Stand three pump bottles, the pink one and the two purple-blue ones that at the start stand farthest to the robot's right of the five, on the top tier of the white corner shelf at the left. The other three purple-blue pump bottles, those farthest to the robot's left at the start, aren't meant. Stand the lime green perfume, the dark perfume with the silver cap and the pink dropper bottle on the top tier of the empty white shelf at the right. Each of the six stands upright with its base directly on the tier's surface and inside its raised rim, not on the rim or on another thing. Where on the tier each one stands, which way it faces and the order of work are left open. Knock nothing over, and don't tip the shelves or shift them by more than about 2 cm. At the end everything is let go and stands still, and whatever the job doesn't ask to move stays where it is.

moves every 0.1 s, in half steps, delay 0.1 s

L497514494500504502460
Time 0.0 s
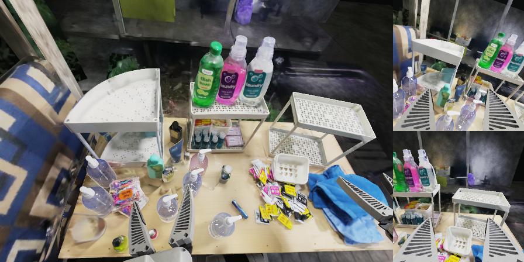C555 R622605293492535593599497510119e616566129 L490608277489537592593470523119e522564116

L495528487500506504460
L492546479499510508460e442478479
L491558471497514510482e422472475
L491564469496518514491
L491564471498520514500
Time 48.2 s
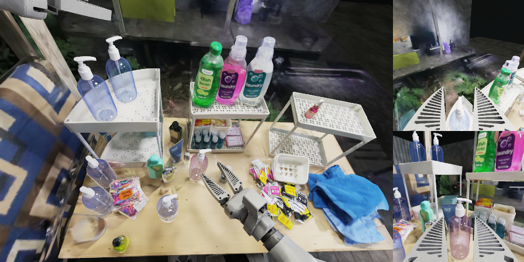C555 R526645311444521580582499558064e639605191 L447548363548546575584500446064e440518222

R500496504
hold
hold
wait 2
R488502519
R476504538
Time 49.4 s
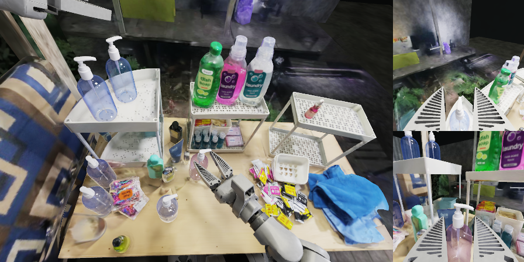C555 R518646323444521580582499557064e629608199 L447548363548546575584500446064e440518222

R482506520e471502511
R487504511e477502504
R493504507
R496506502500502500460
R500502502502502500460
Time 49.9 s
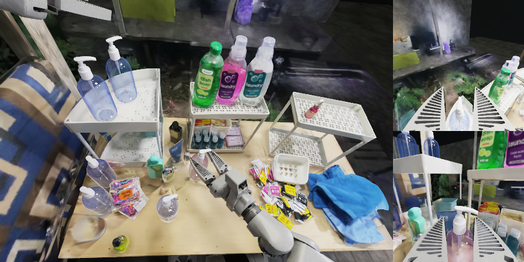C555 R516647326444520580582500557055e625608201 L447548363548546575584500446064e440518222

R500502500502500500460
R500504498500500498474
R500504498500500498475
R500504498500500498475
R500504498500500498475
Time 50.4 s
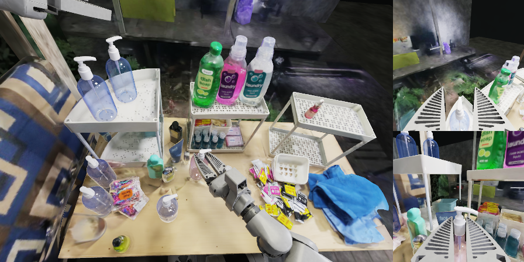C555 R515646327444520581582500557026e624608201 L447548363548546575584500446064e440518222

R503486494
R507470493
R512442487
R518426486
R511452489
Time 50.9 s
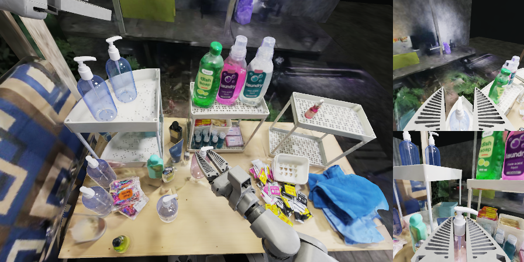C555 R516638325444520581582499557026e627608200 L447548363548546575584500446064e440518222

R507488495
R504504498
R504502498
R504502498
hold
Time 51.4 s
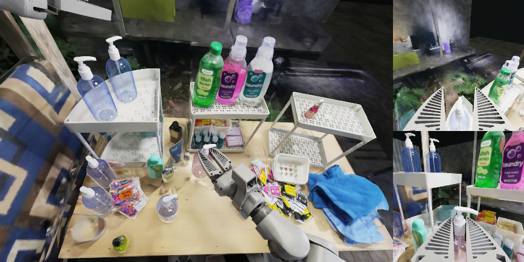C555 R517634324444520581582499557026e629608199 L447548363548546575584500446064e440518222

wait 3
R502474498
R502448496
R496414500500498500490
R492394503
R483378512502496502490
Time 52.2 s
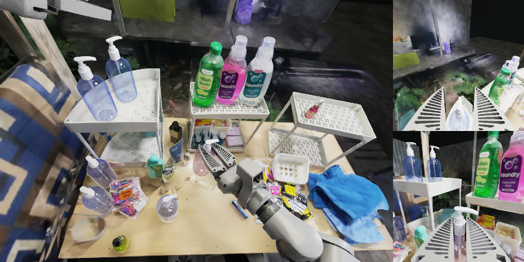C555 R518622324444521580582500557026e629607200 L447548363548546575584500446064e440518222

R474376517
R469376525e437500543
R463376526502498500490e422496550
R457376527
R454374529504496502490
